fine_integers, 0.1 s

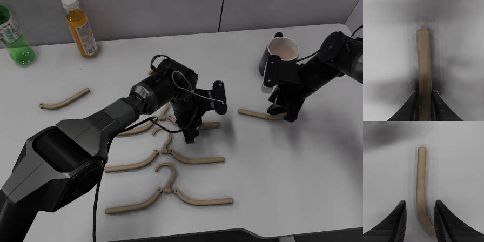R 393 -267 69, 10 32 -94, 95 -30 0, 26. L 381 -73 17, 7 -18 -98, -100 2 -7, 11. Camera 6 -18 714, 49 -4 -87, -7 -100 0
39263,-26681,6950,-23526,-17193,-4082,2641,38133,-7345,1721,21345,-21834,2694,1138

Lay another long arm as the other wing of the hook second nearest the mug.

39253,-26664,6026,-23499,-17168,-4004,2638,38153,-7362,1748,21344,-21834,2709,2600
